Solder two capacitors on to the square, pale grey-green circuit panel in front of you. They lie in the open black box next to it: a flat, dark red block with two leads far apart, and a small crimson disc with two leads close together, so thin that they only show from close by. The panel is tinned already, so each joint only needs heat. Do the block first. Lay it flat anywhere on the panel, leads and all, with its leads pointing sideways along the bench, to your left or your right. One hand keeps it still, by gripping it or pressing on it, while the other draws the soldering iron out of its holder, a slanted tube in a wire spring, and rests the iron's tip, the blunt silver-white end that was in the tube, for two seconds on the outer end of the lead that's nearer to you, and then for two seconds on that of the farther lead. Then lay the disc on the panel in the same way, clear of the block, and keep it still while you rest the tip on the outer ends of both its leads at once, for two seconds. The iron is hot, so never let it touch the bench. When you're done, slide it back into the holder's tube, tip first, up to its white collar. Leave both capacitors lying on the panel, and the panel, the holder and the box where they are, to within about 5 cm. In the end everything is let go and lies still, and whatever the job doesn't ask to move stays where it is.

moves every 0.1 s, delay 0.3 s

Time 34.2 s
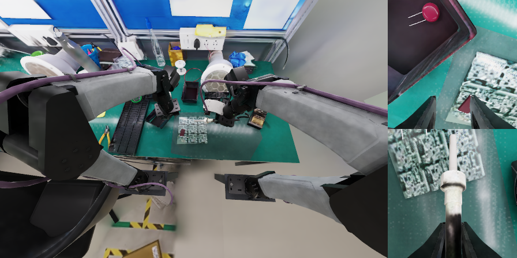C570 R519617305470595507526500597014 L465625313501600496598499522032

L490486520504532499500
L490485520504532499500
L490485520504532499500
L491485520504532499500
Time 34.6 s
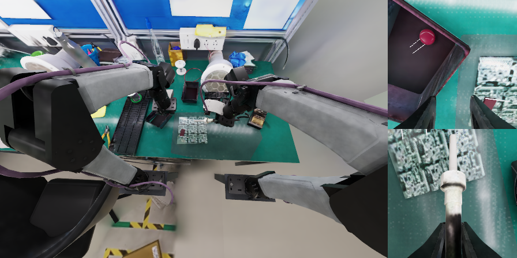C570 R519617305470595507526500597014 L462625317501600497600499497032

L492486519504531499500
L493486517503528499500
L494485515503524499500
L497485512503517498500
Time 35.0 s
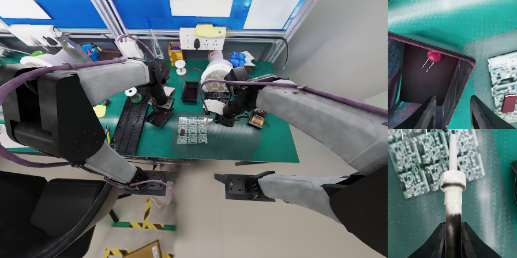C570 R519617305470595507526500597014 L457625322500600497594499465032

L497485511503515498500
L497486511503515498500
L496486513503516498500
L497486513504515498500
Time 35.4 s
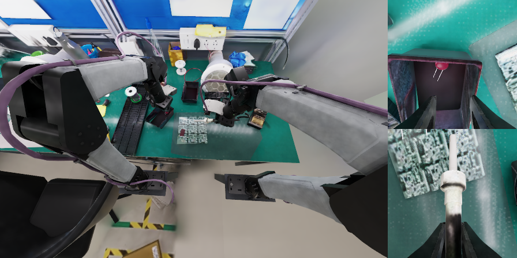C570 R519617305470595507526500597014 L455625324499600497585499448032

L499485511504511498500
L501485509503507498500
L502485508503503497500
L502485508503502497500
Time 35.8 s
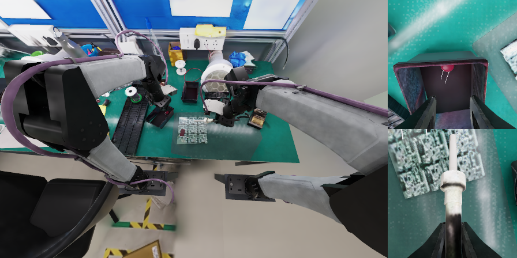C570 R519617305470595507526500597014 L453625326499600497577499437032

L501486507503501497500
L501486507503501498500
L502487506503500498500
L502490503
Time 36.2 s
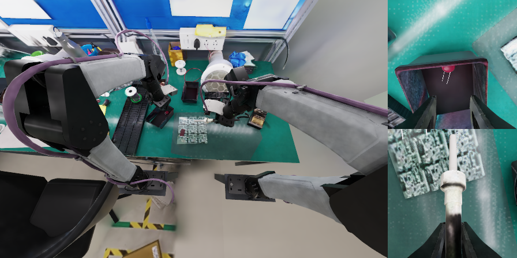C570 R519617305470595507526500597014 L453625326499600497576499435032

L501493501
L500495500
L500495501
L500495502
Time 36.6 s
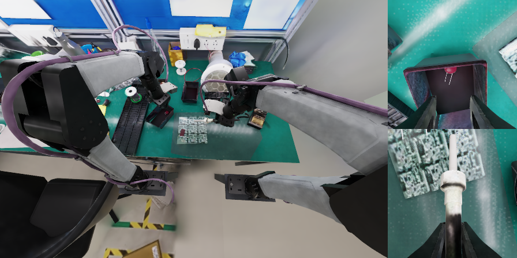C570 R519617305470595507526500597014 L453623328501600498575498434032

L500496502
L500497501
hold
hold
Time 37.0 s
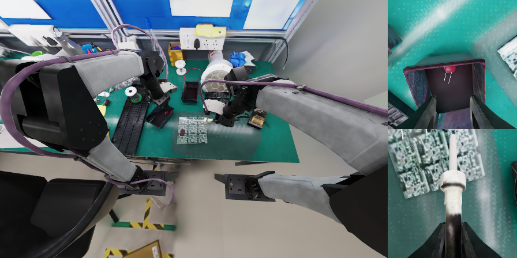C570 R519617305470595507526500597014 L453622328501600499575498434032

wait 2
L499508501500498500500
L498516502500495500500
L498526502500495500500
L498536499499495500500
L499533498498496501500
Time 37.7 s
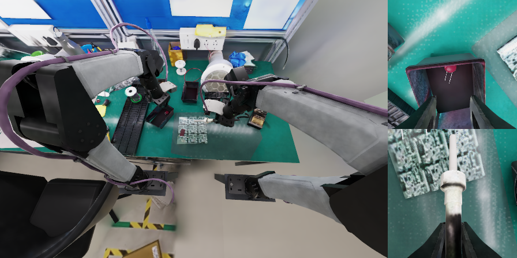C570 R519617305470595507526500597014 L453622328502600500576499434032

L500534499498497501500
L500534499498497501500
L499535497497498501500
L499533496497498501500
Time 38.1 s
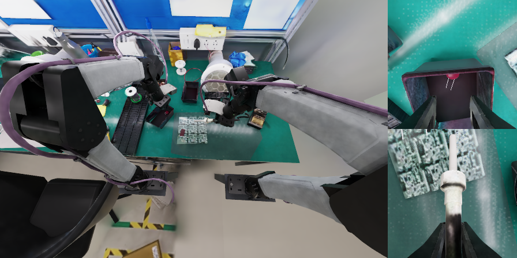C570 R519617305470595507526500597014 L453627329502600502577500437032

L499528496497498501500
L499525496497498501500
L499525495497499501500
L499524494496499501500
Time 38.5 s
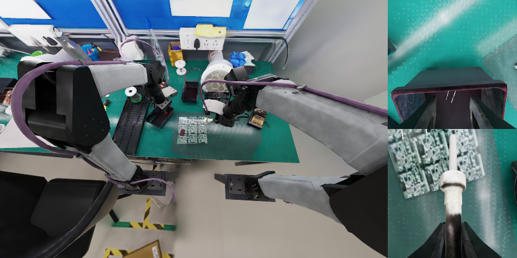C570 R519617305470595507526500597014 L453632329502600503578500437032

L498525493495499501500
L498525493495499501500
L498525493496499501500
L499523492496499501500
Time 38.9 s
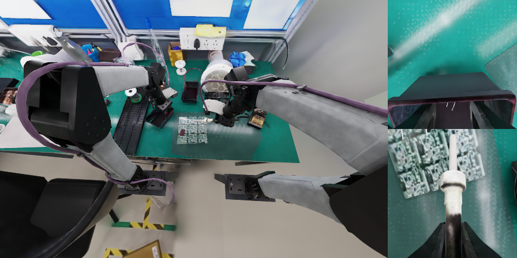C570 R519617305470595507526500597014 L453635330502600504578501437032

L499520492496499501500
L499518493496499501500
L499517493496499501500
L499517493496499501500
